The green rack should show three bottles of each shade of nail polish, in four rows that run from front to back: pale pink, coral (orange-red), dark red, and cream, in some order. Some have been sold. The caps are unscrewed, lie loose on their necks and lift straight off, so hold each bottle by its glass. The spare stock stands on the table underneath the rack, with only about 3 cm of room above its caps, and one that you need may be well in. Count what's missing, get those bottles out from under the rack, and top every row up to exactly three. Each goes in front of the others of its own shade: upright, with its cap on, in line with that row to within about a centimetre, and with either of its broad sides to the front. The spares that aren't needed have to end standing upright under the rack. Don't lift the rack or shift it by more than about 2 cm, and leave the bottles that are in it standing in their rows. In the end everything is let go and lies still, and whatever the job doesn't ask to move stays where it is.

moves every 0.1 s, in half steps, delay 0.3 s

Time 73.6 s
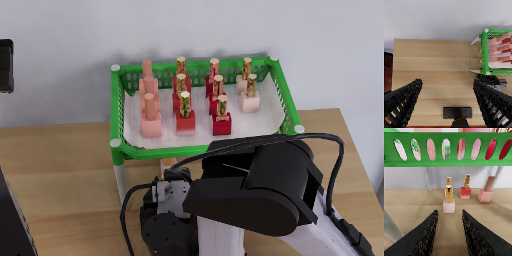C545 R491675391493505600600501507045 L429614378499588547600497508094

R481502518501490502500
R485504517501492502500
R490508516500492500500
R488506513500492500500
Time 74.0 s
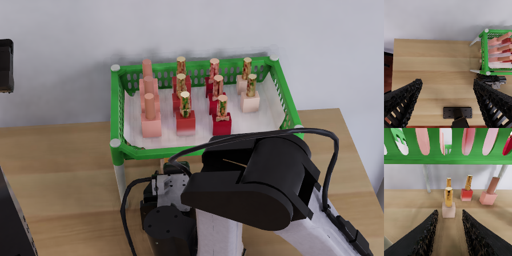C545 R491676395492505600600500508045 L429614378499588547600497508094

R485502510501492502500
R481500508501492502500
R481500508501492502500
R481498508501492504500
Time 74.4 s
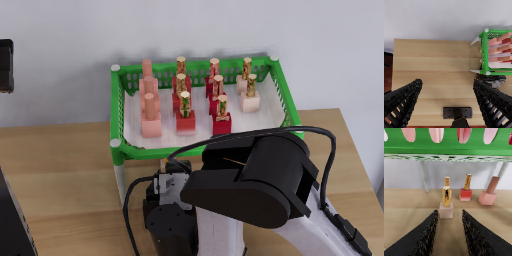C545 R492677396493505600600499507045 L429614378499588547600497508094

R481498508501492504500
R483498508501492504500
R486498505499494502500
R493498502
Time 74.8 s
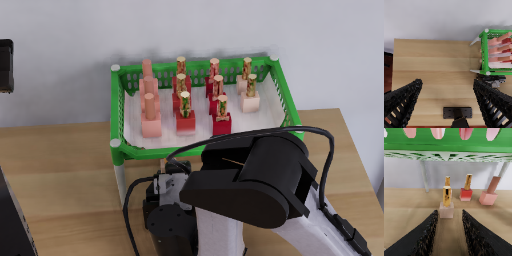C545 R491677396492505600600499508045 L429614378499588547600497508094

R496498501
hold
hold
hold
